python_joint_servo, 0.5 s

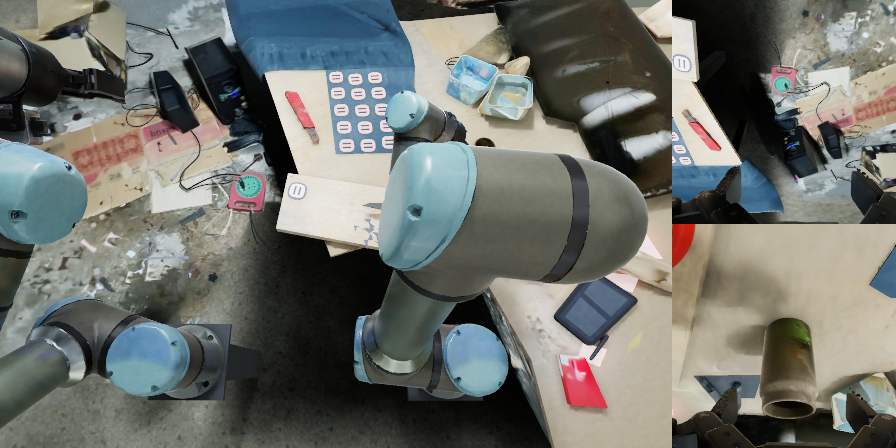R joints 84 -76 130 -167 -131 59, 489 -373 111, 21 -67 -71, 95 31 0, 87. L joints 72 -126 111 -103 -81 -16, 378 339 424, 47 1 -88, -1 100 1, 88. Camera -17 -35 898, 36 -1 -93, 0 -100 1
right.servo_j([1.461, -1.323, 2.278, -2.912, -2.281, 1.024])
right.gripper.move(0.087)
left.servo_j([1.257, -2.196, 1.945, -1.799, -1.422, -0.277])
left.gripper.move(0.088)

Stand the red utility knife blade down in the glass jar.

right.servo_j([1.473, -1.321, 2.248, -2.870, -2.273, 1.008])
right.gripper.move(0.088)
